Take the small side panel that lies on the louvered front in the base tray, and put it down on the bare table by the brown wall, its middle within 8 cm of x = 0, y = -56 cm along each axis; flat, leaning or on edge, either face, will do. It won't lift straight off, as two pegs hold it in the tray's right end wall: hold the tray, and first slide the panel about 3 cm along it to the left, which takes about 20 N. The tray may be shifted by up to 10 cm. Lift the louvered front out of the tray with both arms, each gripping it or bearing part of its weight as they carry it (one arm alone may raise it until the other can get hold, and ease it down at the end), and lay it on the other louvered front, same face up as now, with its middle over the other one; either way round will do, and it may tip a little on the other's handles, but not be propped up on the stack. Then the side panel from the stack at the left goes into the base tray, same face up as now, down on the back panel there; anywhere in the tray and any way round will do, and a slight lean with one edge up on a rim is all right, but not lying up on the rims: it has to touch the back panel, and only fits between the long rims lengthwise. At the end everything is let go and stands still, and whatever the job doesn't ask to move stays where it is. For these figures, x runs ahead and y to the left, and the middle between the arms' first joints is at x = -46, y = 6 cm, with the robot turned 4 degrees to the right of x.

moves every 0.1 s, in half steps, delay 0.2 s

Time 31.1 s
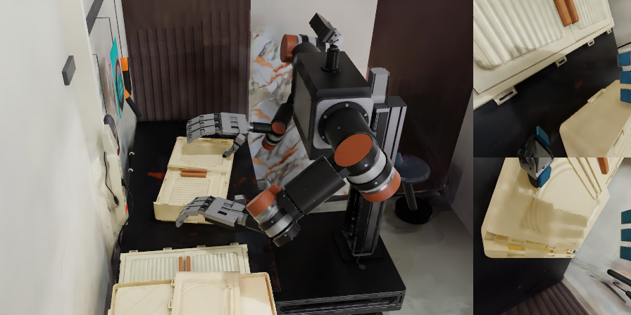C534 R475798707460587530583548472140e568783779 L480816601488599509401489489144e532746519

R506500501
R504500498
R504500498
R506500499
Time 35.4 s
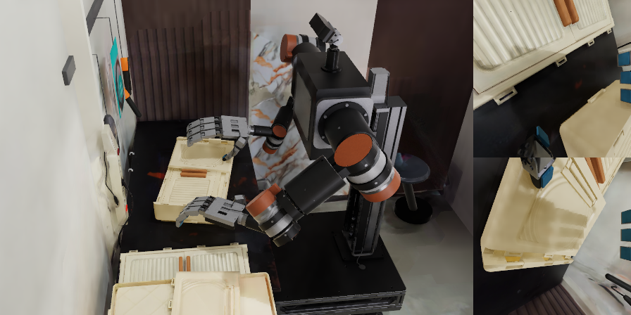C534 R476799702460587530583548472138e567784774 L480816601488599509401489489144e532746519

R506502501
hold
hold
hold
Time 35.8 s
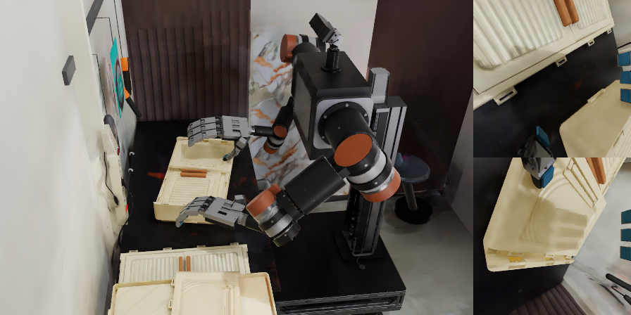C534 R477799702460587530583548472138e567784774 L480816601488599509401489489144e532746519

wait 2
R498488502
R498476504
R489482511
R482490516498498496500
R480492520
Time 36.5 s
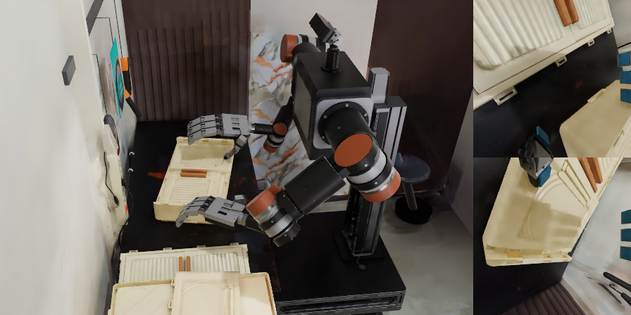C534 R476796703460587530583548472140e567784775 L480816601488599509401489489144e532746519

R480492520500498496500
R480492520
R480490520500498496500
R484492516
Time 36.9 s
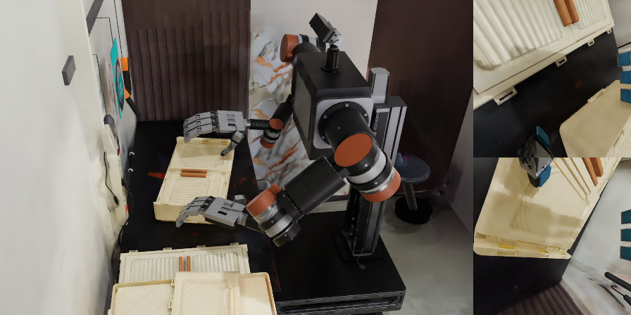C534 R472795707463588529585545473140e566783779 L480816601488599509401489489144e532746519

R482496516500500498500
R478500518
R476498520500498498500
R476498520
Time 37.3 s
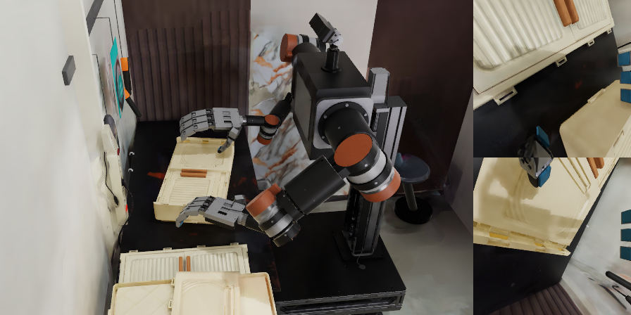C534 R468794710465589529586543474140e564783782 L480816601488599509401489489144e532746519

R478498520502498498500
R478500518
R480498516
R480498516500498498500
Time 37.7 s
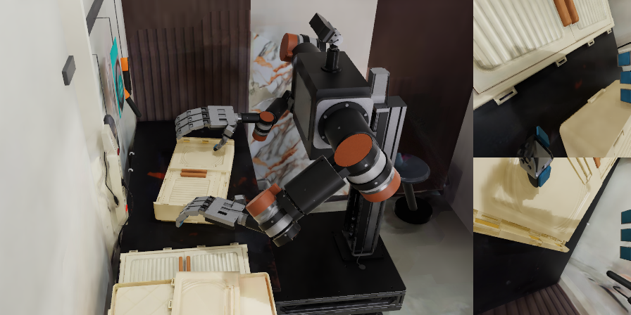C534 R463794714465589530588542476140e561782785 L480816601488599509401489489144e532746519

R478500518
R476500520
R476500518500498498500
R478498516
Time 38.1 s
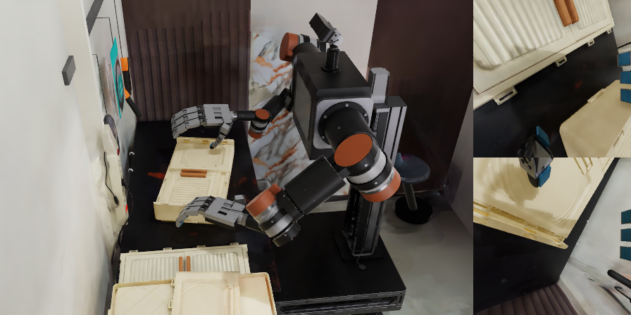C534 R459794717466589529588541477140e558780788 L480816601488599509401489489144e532746519

R480498516
R482500514
R487500513502498498500
R489500511
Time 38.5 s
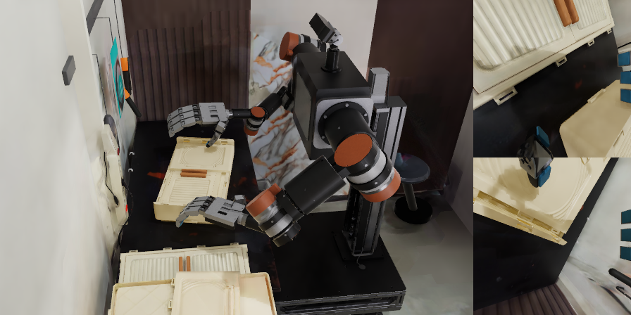C534 R455794720467590529589540478140e556779790 L480816601488599509401489489144e532746519

R487502509
R489504509
R491504509
R491502507
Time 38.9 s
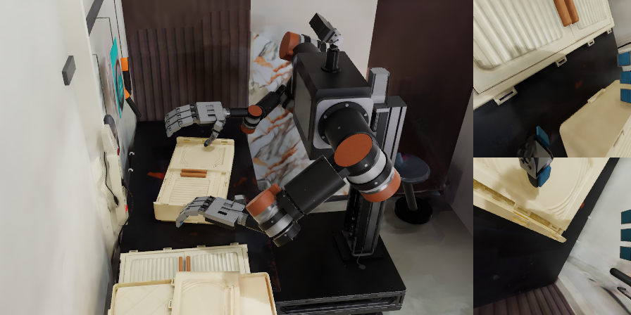C534 R453795722467590529590539479140e554778792 L480816601488599509401489489144e532746519

R491502507
R491502507
R491502507500498498500
R493502505
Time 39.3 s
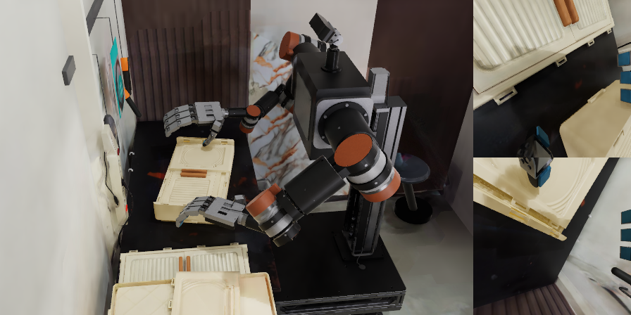C534 R451795724467590529590539479140e553778793 L480816601488599509401489489144e532746519

R495500506
R496500504
R496502504
R496502504
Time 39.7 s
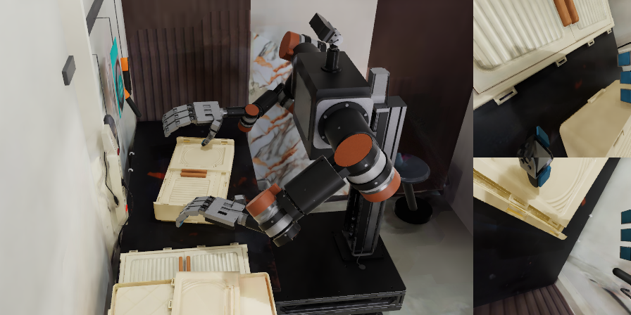C534 R450796724468590529590538480140e553777794 L480816601488599509401489489144e532746519

R496500504
R496500504
R496502504
R496502504
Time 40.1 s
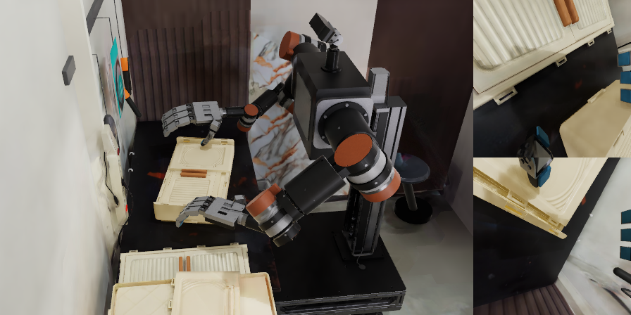C534 R449796725468590529590538480140e552777794 L480816601488599509401489489144e532746519

R496500504
R496500504
R496502504
R496502504
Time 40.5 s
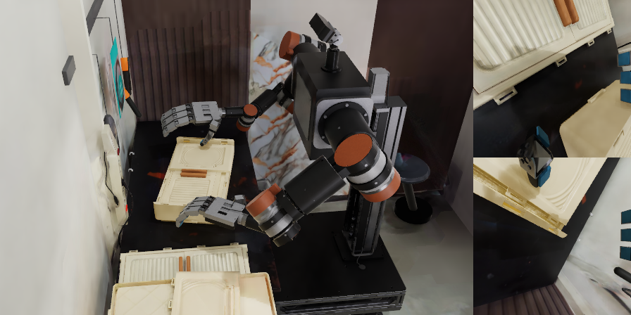C534 R448796726468590529590538480140e552776795 L480816601488599509401489489144e532746519

hold
hold
hold
hold
